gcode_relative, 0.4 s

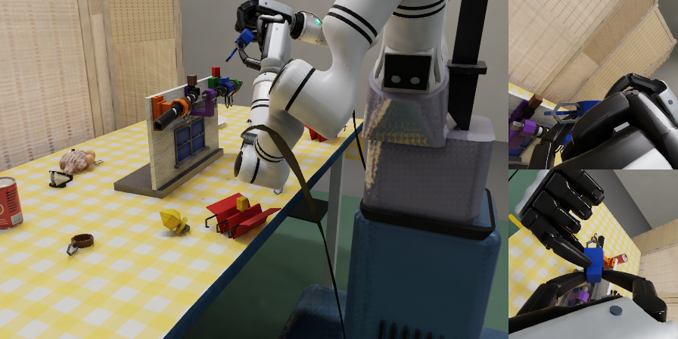R 343 -13 326, 9 86 -51, 66 33 67, 16, tips -7 80 132, -5 120 138, -14 89 85, -32 88 81, -51 93 79. L 334 5 315, 89 -45 8, -38 -64 66, 33, tips 13 68 134, 15 124 141, 20 86 84, 37 87 77, 55 94 72. Camera -49 878 391, 36 -86 -35, -92 -39 0

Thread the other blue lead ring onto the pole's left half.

T1 G91 G1 X-0.2 Y0.2 Z-0.5 A0.0 B0.0 C0.0 S0.0
T2 G91 G1 X-1.5 Y1.1 Z-0.5 A0.0 B0.0 C0.0 S51.1
T2 M100 (thumb) 0.1 -4.7 0.8
T2 M100 (index) -0.2 4.5 1.1
